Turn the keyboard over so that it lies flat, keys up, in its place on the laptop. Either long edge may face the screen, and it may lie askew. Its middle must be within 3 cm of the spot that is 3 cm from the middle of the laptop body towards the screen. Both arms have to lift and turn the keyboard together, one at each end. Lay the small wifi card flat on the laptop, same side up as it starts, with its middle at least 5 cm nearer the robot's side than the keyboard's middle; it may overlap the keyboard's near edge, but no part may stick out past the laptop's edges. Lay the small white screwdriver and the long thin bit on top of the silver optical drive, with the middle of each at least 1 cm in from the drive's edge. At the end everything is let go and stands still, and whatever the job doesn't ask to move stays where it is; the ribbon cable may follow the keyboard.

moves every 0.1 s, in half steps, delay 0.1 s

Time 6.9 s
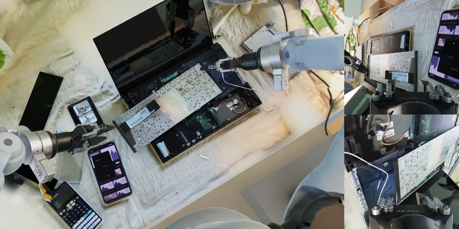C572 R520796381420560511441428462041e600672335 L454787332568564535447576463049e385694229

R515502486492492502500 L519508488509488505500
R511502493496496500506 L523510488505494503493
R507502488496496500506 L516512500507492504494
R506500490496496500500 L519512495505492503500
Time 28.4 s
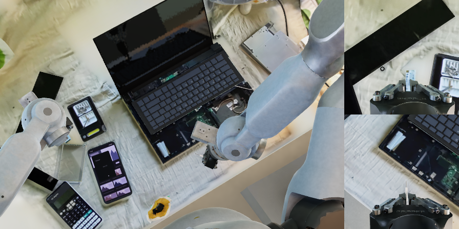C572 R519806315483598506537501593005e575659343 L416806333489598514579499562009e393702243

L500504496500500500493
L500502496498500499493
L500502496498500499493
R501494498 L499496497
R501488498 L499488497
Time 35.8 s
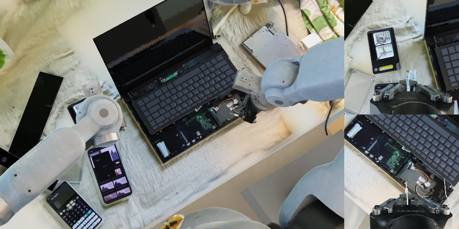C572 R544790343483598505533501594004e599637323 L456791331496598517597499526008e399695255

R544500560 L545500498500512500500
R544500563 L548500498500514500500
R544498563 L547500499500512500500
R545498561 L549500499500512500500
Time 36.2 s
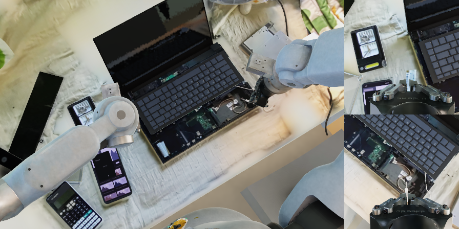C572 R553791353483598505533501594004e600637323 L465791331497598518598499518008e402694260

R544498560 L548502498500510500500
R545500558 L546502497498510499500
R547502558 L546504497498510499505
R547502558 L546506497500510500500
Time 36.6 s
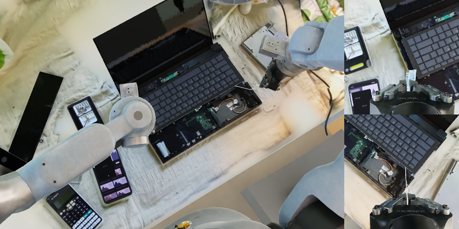C572 R561790365483598506533500594004e600637323 L475791331499598518599499511008e407694265

R547500558 L546508497500512500500
R545500558 L546508497498512499500e527498525
R545502558 L546508497498512499500e527496525
R545504558 L544504500499514502500
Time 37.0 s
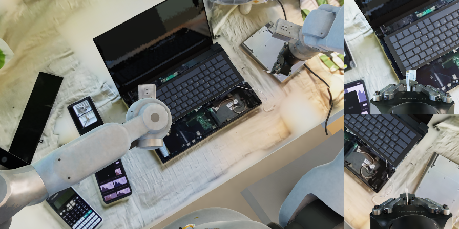C572 R569790375483598506533500594004e600640325 L484792330501598517600499502008e412695269

R546506557 L543510502500516500490
R545508558 L540516503500516500493
R529506538 L520516498500508500493
R524512530e507526508 L516518496500504500493
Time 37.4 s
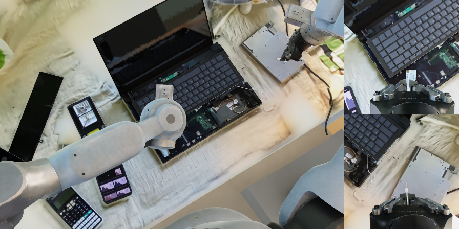C572 R577791386483598506534500594004e600645327 L492793330502598518600500491008e417695273

R521518528e506532510 L515520497498504499493
R527518529 L518520497498504499493
R517510519 L507512500
R508514509 L505514499
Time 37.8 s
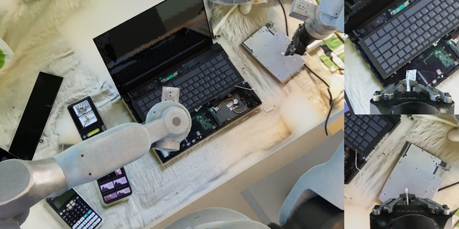C572 R581794391483598506534500594004e601650329 L495796330502598518599500489008e419697274

R502520504 L504518500
R503522502 L504520498
R503518502 L503516499
R502514504 L503512499
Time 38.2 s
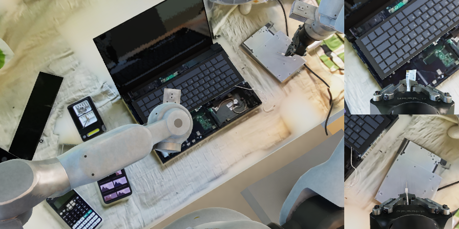C572 R582798391483598506533500594004e600652330 L496799330502598518599500488008e420698274

R501512503 L503512499
R501510503 L503510499
R502510501 L501512498
R502512501 L501514498
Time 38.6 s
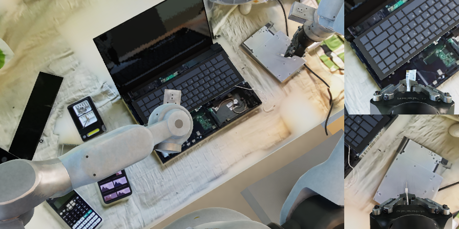C572 R582800392483598506533500594004e600654331 L496800330502598518599500488008e420699274

R502508501500500500514 L501512498498502499525
R499502502500500500514 L501506498498502499525
R499500502500500500511 L500502500500500500520
L500502500500500500506
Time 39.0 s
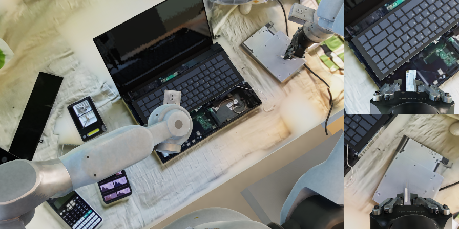C572 R582801392483598506533500594015e599655332 L496802330502598517599500488029e420700274

hold
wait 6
R496472500502492501500 L500472500
R490444497504484500500 L499444497
R466444494506478501500 L485430494
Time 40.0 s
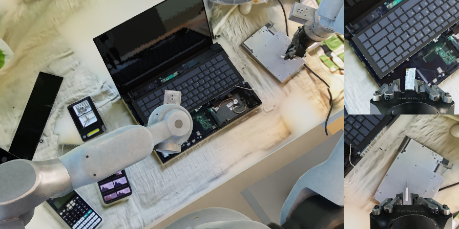C572 R582798392483598506530499595017e599653331 L496799329502599516599500488031e419699274

R445458484506474501500 L470434485
R436478474506474501500 L456454472
R433490472506478501500 L450470466
R432498470502482501500 L445482459
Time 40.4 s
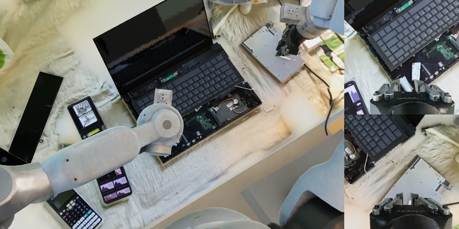C572 R572791389482598508513494599017e598645329 L489789325503599517599499488031e412692270

R429496470502482501500 L445484459
R433498472503484499500e492494502 L446484457
R433502468502486501500e492498502 L446484457e453462454
R429500470501484503500 L446486457e455456453
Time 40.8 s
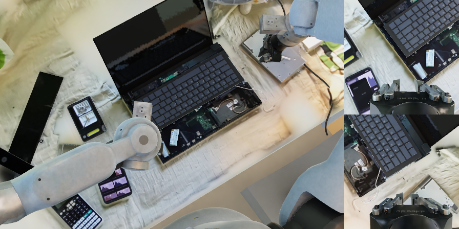C572 R558790384481598508501492600017e594643330 L478787316503599517599499488031e402689260

R434502471502480501500 L442484460
R433502472502480501500 L443484458
R433502468502480501500 L444486456
R434502471502480501500 L444486456e465458440
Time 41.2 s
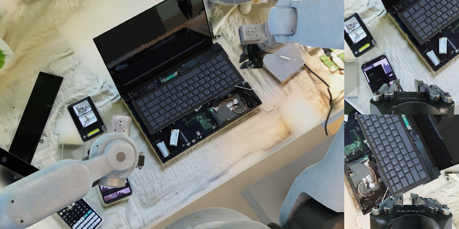C572 R544790379479597507488490599017e589641332 L467784308503599517599500488031e393682249

R432502470500480500500 L446486457e470450441
R434502471502480501500 L442484460
R434500471502480501500e475504511 L444486456
R435502469499480502500 L444486456
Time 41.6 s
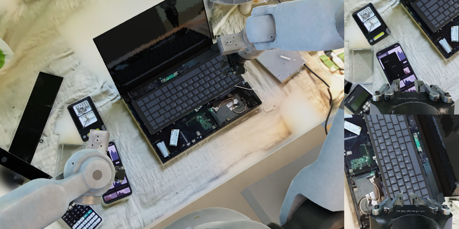C572 R531790374477597505474489596017e582641334 L455782299503599517599500488031e386675237

R433500472499482502500 L446484457e480454431
R435502472501482503500 L446484457e486448432
R435502472501480503500 L441484459
R435502472500480500500 L443486458
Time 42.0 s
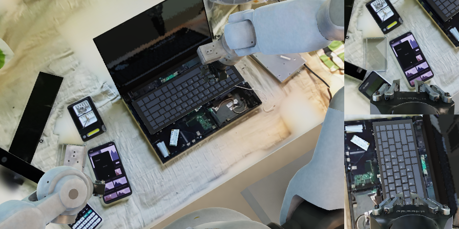C572 R517790369475597502462488592017e576641337 L444780291503598517599499487031e382669222

R434500473500480500500 L446486457e494468423
R433500475501480503500 L447486460e504440433
R435502476501480503500 L442484460
R435502476501482503500 L441484459
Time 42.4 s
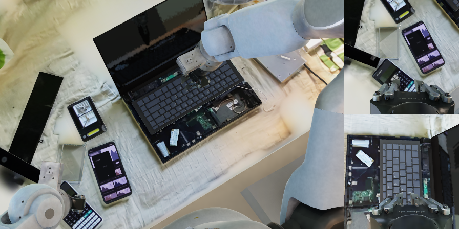C572 R503790364474597498449488585017e566642339 L433778282503598517599499487031e382662207

R435500476499482502500 L442484457
R435500476499480502500 L442484457
R434500478501480503500 L441484459
R435500476499482502500e464516507 L464490474e520450477
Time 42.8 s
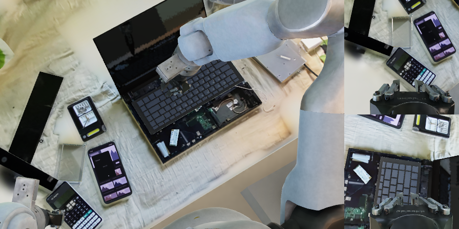C572 R489790358473596494438487577017e557643340 L422775273503599517599499487031e385651196

R435500476499482502500e464516507 L488494493e517456507
R433500480500482504500 L497496501
R434500478500484504500
R435502481499486502500 Le515462525
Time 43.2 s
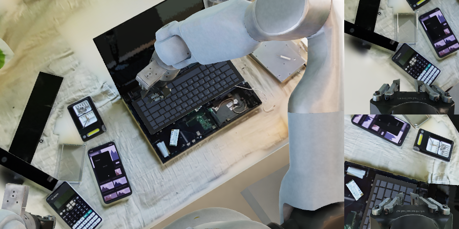C572 R475790353472595490429486569017e548646341 L419775271503599517599500488031e388643195

R433500480499484502500 Le521450535
R432500486500482504500 L497498498
R432500490500482504500
R431500499498480503500 Le526452538
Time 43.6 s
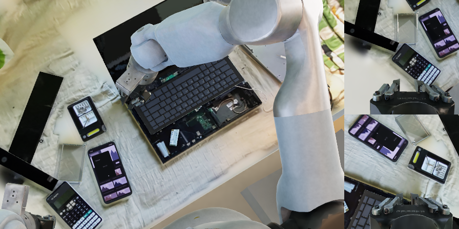C572 R462790349471595485421485559017e538649341 L419774271502599517599500488031e390638199

R430500505497478505500 Le533440551
R435502513500482504500e469544505 L493498496
R446504510501486503500e478542506
R453504505498490503500 Le530456540
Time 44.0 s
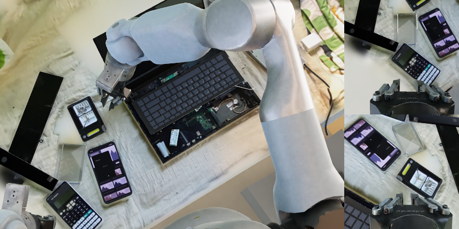C572 R448791348472594479413485547017e530655341 L419774271502599517599500488031e393633203

R475502504 Le535450551
R482504503502496501500 L494500499
R480504498502494501500
R480504495499494502500e501528505
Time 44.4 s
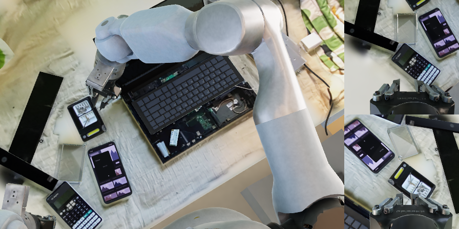C572 R442791348472593477411484543017e527660341 L419774271502599517599500487031e396628208

R485504498e508530509 Le527468534
R486504501499498502500 Le528468535
R487502499 L496498500
R488502500500496500500
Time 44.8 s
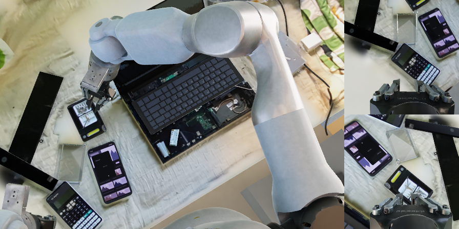C572 R439792347472593475410483540017e527664342 L419774271502599517599500487031e398625211

R488504497e502520504
R489504498e508522507
R496500500 Le515486518
Le512488516
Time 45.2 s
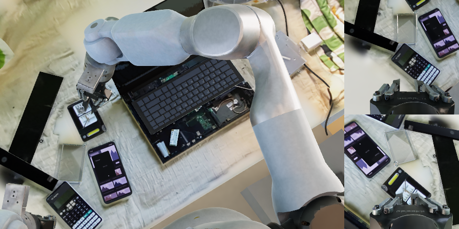C572 R437793346472593475409483539017e526667342 L419774271503598517599499488031e399624212

R501500505
hold
hold
hold
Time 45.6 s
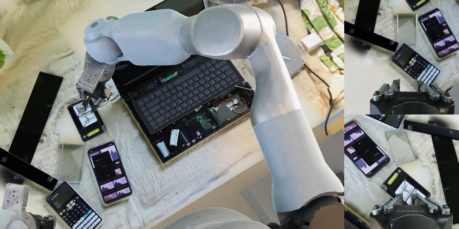C572 R437792347472593475409483539017e526667342 L419774271502598517599500488031e400623213

hold
hold
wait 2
R495516493500498500500
R491530483500496500500
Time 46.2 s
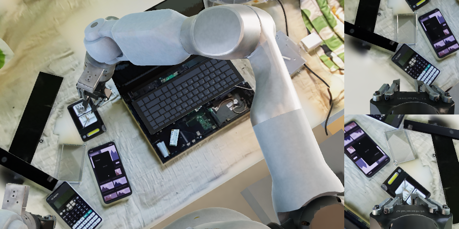C572 R437793347472593475409483539017e526668342 L419774271503598517599500488031e400623214

R488538477
R488536481e496536502
R493528489e502534504
R494520490
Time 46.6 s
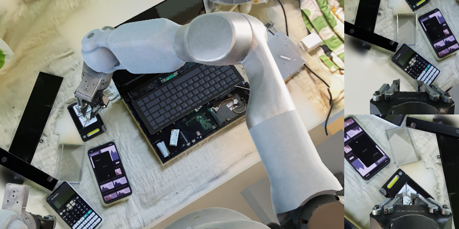C572 R435800343473593475409483537017e524673342 L419774271503598517599500488031e400623214

R495514497
R494512499
R495508497
R495506497e511520504
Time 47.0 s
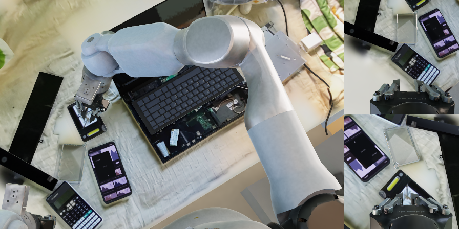C572 R434802342473593474409484537017e524676342 L419774271503598517599500488031e400623214

R497506498501498503490e513522505
R498508496499500502490
R500508496500500500488
R500504496500500500495
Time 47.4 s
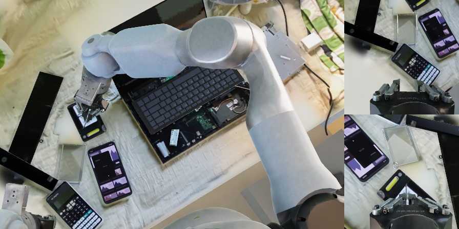C572 R433803342472593475409482537004e525679342 L419774271503598517599500488031e400623214

R502502497
R502502497
R501502498
R501496498
R501488498
R501472498
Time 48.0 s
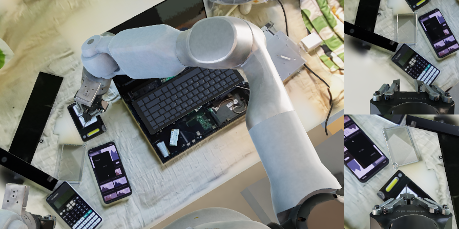C572 R433803342472593475409483537002e525679342 L419774271503598517599500488031e400623214

R498458503e521488508
R495446504e525482508
R494440499
R494458499
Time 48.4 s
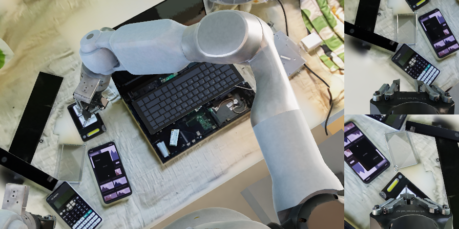C572 R434796342473593475409483537002e528676343 L419774271503598517599500488031e400623214

R495482501
hold
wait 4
R526496511498504499499
R552494521498508499499
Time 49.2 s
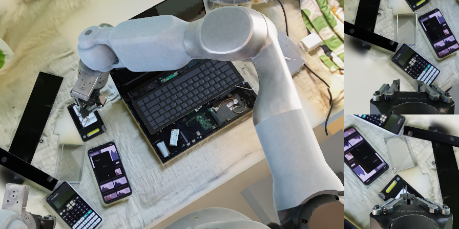C572 R434792342472593474409483537002e531673344 L419774271503598517599500488031e400623214

R568496526498510499499
R567496516498510499499
R568498510499510497499
R568498507499510497499
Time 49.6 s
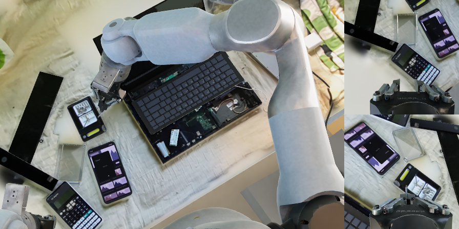C572 R448792347471593475412484545002e542671346 L419774271503598517599500488031e400623214

R567498509498510499499
R566498513498510499499
R565498519499510497499
R563498523499510497499
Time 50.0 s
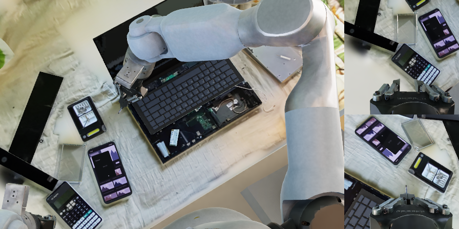C572 R462791349471593476415486552002e555668347 L419774271503598517599500488031e400623214

R563498527498508499499
R564500530500508500499
R564500530500508500499
R560498528498508499499
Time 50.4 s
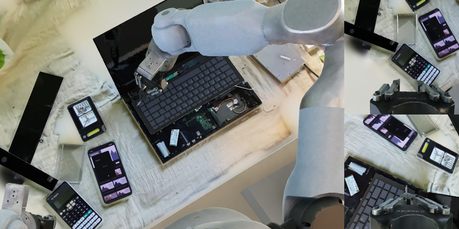C572 R475792355470593478419488557002e566667346 L419774271503598517599500488031e400623214

R561498531499510497499
R560498532499510497499
R563498532498510499499
R563498532500510500499
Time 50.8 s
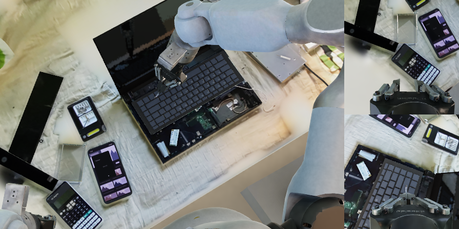C572 R488791360470593478423490563002e575666344 L419774271503598517599500488031e400623214

R563500534501510498499
R563498532498510499499
R562498533498510499499
R564498537499510497499
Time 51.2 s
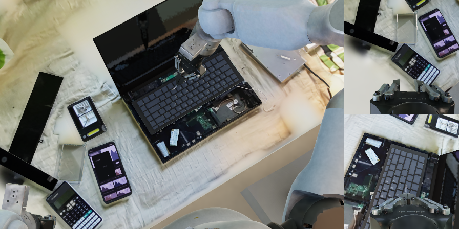C572 R501792366469593479428491569002e584666342 L419774271503598517599500488031e400623214

R561498535499510497499
R562498536501510498499
R565500535500510500499
R563498534498510499499
